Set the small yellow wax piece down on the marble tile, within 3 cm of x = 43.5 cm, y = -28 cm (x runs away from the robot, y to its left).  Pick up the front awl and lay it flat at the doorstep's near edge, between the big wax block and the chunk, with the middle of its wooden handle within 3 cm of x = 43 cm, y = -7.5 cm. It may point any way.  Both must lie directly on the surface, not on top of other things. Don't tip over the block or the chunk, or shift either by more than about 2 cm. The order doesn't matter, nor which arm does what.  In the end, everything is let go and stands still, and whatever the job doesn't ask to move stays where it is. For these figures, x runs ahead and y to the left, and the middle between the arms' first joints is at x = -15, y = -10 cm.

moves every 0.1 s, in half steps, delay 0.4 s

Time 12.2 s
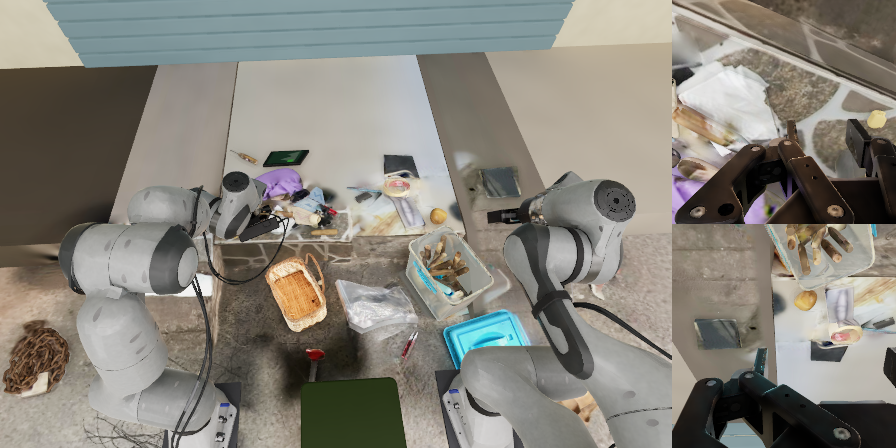C558 R607698378496588548400498496088e600656228 L427777424493597523407502462043e412641323

L468526502
L474526500
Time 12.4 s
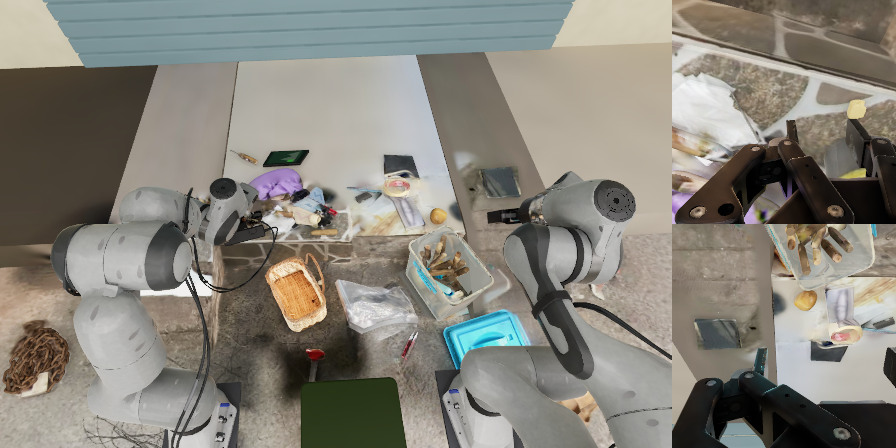C558 R607698378496588548400498496088e600656228 L419780424494596526403500475043e410642324

L482518503
L488514503
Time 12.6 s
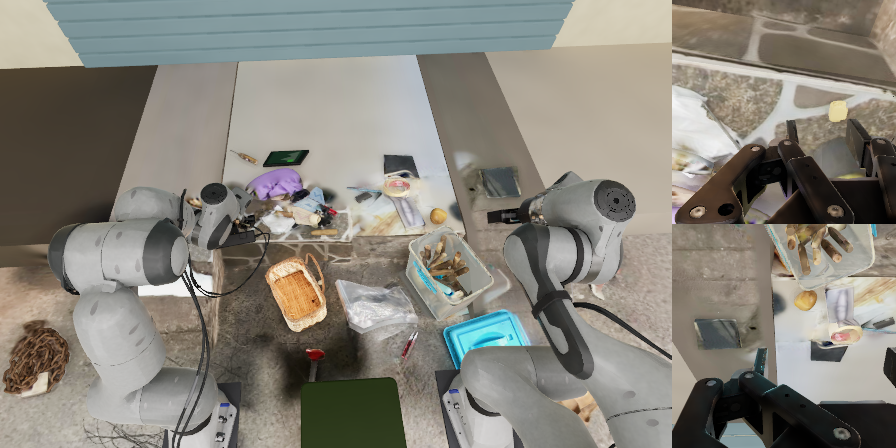C558 R607698378496588548400498496088e600656228 L414784424494596526402500480043e407643326

L492506503
L498502504
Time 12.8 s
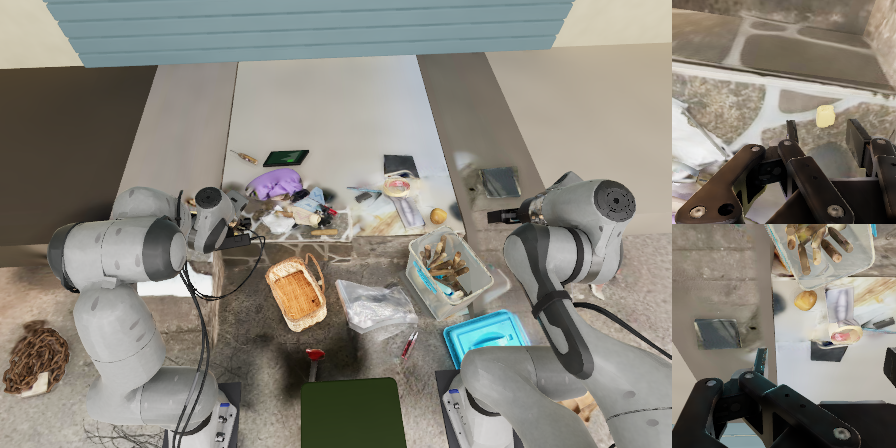C558 R607698378496588548400498496088e600656228 L410786423495596527402500481043e406644328

hold
hold
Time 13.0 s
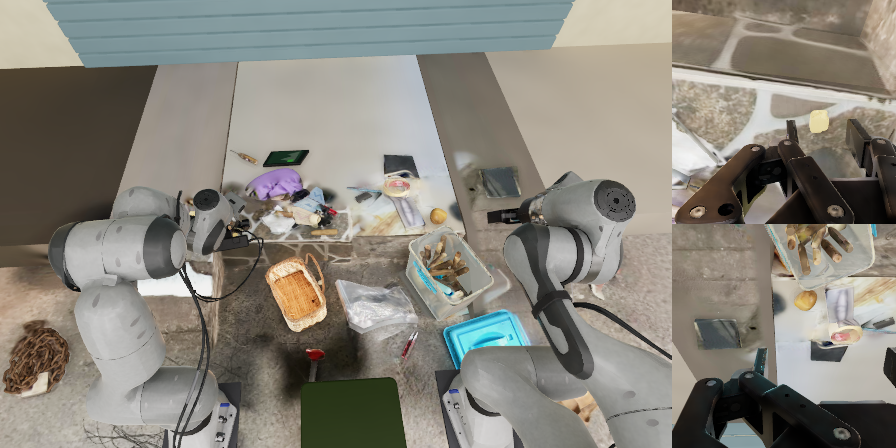C558 R607698378496588548400498496088e600656228 L409788423495596527402500481043e405645329

hold
hold
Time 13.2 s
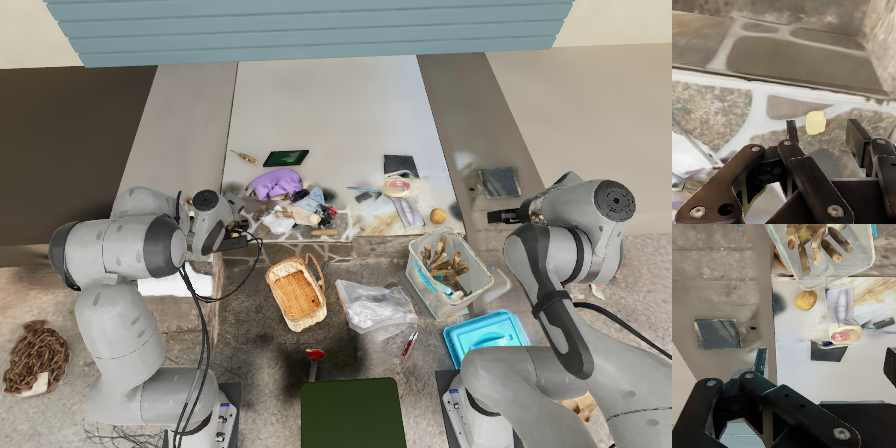C558 R607698378496588548400498496088e600656228 L408789423495596527402500481043e405645330

L500510502500496500500
L500518502500490500500
L502518504500494500500
L502512504
L496504502500500500460
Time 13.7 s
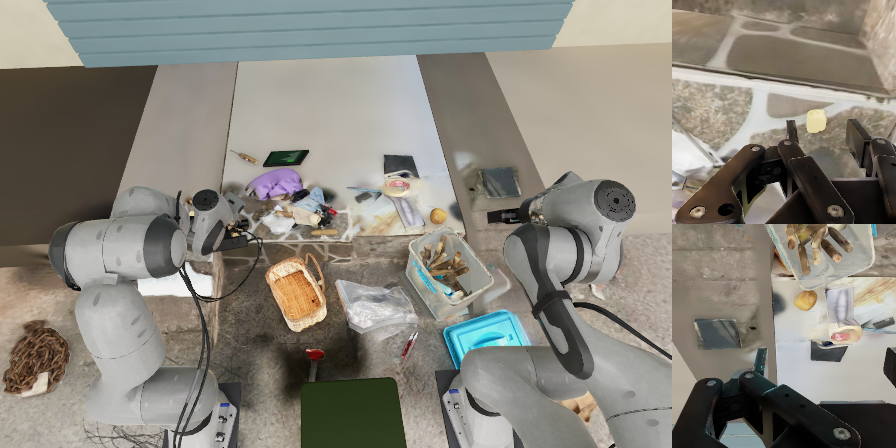C558 R607698378496588548400498496088e600656228 L408789424495596527402500481043e405645330

L496502500500500500460
L500500500500500500460
